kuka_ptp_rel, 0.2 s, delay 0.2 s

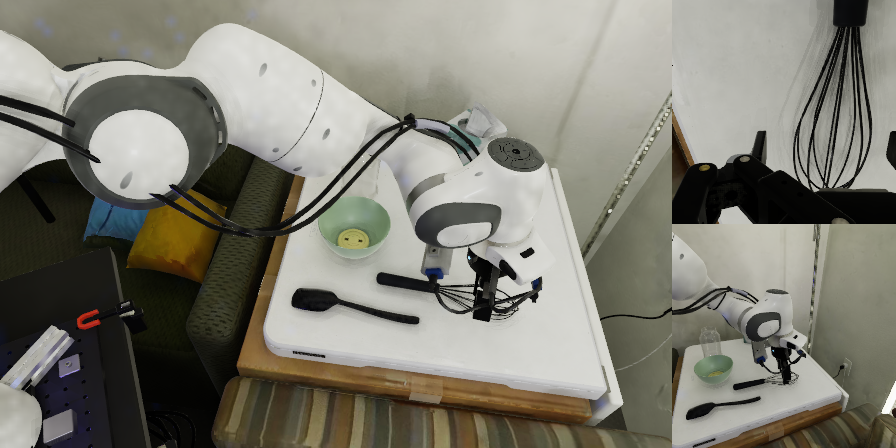R joints 9 67 -21 -68 27 138 25, 770 -79 48, 11 -3 -99, 68 73 5, 88. Camera 343 -363 739, 29 60 -74, 90 -43 0

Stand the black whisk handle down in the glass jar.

PTP_REL {A1 0.03, A2 -0.10, A3 -0.03, A4 -0.21, A5 0.08, A6 0.13, A7 -0.14}
GRIP(87.6)
